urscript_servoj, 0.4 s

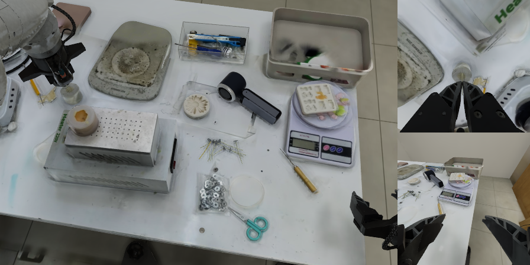R joints -119 -80 125 -133 -1 49 48, 353 -306 101, 78 22 -59, 25 -97 -4, 79. L joints 160 70 -87 -52 -32 -40 -30, 540 405 60, 9 9 -99, -71 70 0, 0. Camera 89 -2 770, 46 8 -89, 17 -99 0
servoj([-2.0734, -1.3951, 2.1795, -2.3300, -0.0092, 0.8572, 0.8387]) # right
rq_move(0) # right
servoj([2.7960, 1.2230, -1.5235, -0.9110, -0.5586, -0.7026, -0.5258]) # left
rq_move(255) # left

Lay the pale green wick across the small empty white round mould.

servoj([2.7743, 1.2059, -1.5609, -0.9556, -0.5223, -0.6676, -0.5361]) # left
